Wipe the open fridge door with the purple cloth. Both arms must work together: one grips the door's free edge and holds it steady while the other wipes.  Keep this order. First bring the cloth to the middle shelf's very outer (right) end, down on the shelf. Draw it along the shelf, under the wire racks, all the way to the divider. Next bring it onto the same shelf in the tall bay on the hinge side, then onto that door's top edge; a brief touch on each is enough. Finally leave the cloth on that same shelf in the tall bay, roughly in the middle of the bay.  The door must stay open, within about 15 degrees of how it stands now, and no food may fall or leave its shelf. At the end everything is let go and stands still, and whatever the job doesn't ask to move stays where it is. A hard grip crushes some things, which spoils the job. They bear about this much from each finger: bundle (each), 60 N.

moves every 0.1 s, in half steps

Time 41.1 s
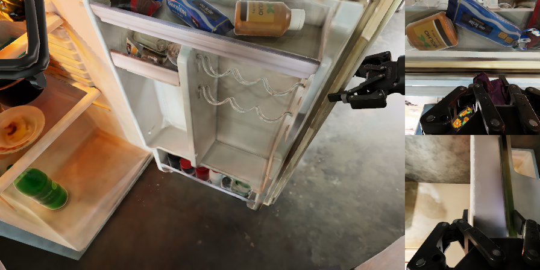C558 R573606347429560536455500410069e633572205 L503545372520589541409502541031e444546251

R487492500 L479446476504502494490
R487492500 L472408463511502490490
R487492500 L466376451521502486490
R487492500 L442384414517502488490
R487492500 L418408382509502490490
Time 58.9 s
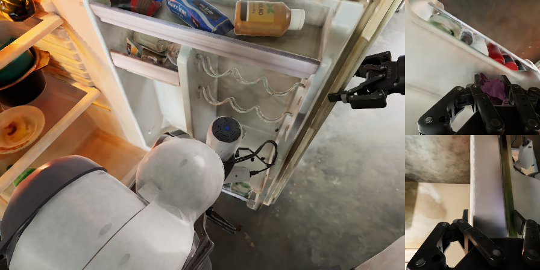C558 R573606347429560536455500410069e633572205 L513708351499597524401502488037e478569259

R487492500 L482506502499480496490
R487492500 L484506503499488496490
R487492500 L485504505497492497490
R487492500 L485504505497494499490
R487492500 L485504505497494499490
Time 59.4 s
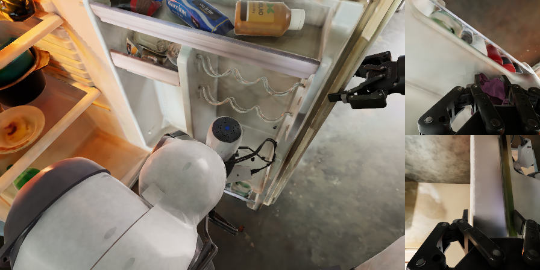C558 R573606347429560536455500410069e633572205 L513708351498597524402503483037e479570258

R487492500 L485504505
R487492500 L487504505
R487492500 L487504505
R487492500 L487504505
R487492500 L487504505
R487492500 L493486492510512503490
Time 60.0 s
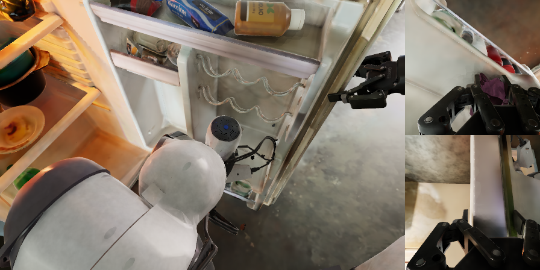C558 R573606347429560536455500410069e633572205 L513708351499597523402503481037e479569257

R487492500 L501466478518524504490
R487492500 L501448460522534503490
R487492500 L502430438524542502490
R487492500 L488424413515542499490
R487492500 L475422392503538497490
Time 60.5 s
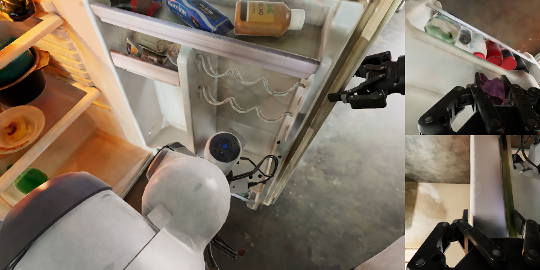C558 R573606347429560536455500410069e633572205 L512704346500594533400502496037e479565251

R487492500 L458426379492536494490
R487492500 L447428372485536495490
R487492500 L429430383483538495490
R487492500 L412432395483538495490
R487492500 L389440433488536496490
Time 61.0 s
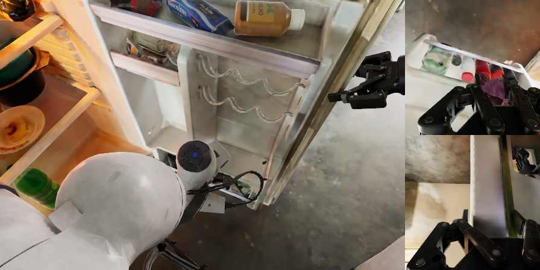C558 R573606347429560536455500410069e633572205 L498698329504597523401502511037e465552248

R487492500 L378448467491534499490
R487492500 L374458504497528499490
R487492500 L378466528500524500490
R487492500 L393474550504524499490
R487492500 L404478564504524499490
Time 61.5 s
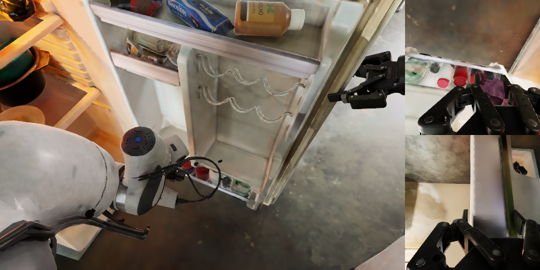C558 R573606347429560536455500410069e633572205 L470696332505598519403501523037e448547251

R487492500 L438478590509528497490
R487492500 L467478618513532495490
R487492500 L513482633516534492490
R487492500 L545490639518534490490
R487492500 L569496635518532490490
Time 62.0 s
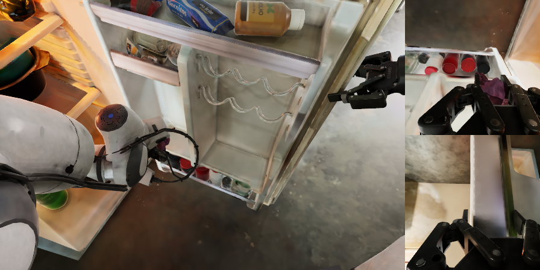C558 R573606347429560536455500410069e633572205 L462693349510597523407501536037e441549258

R487492500 L578500632517532488490
R487492500 L573520612514530491490
R487492500 L564538596508526493490
R487492500 L545554563503520497490
R487492500 L533562539499516498490
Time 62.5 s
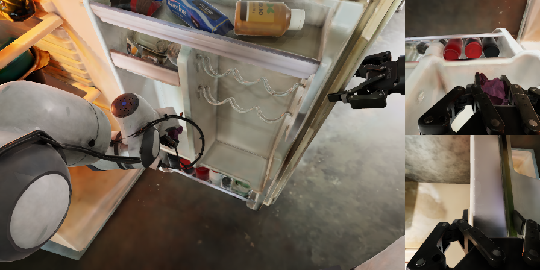C558 R573606347429560536455500410069e633572205 L470700365516595525412503547037e440560271

R487492500 L527552522498514501490
R487492500 L522538515500514500490
R487492500 L520514516502512499490
R487492500 L520498516504512501490
R487492500 L519500512503512501490
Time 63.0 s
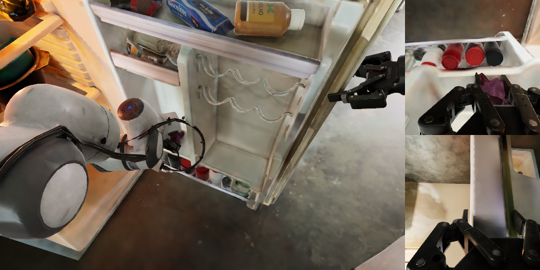C558 R573606347429560536455500410069e633572205 L471710366517596521413504549037e441567277

R487492500 L519502512503512501490
R487492500 L519502512503512501490
R487492500 L519502512504510501490
R487492500 L519502512504510501490
R487492500 L519502512504510501490
R487492500 L519502512504510501490
R487492500 L519502512504510501490
R487492500 L519502510504510501490
R487492500 L519502510504510501490
R487492500 L514476504506510500490
R487492500 L509450497508510499490
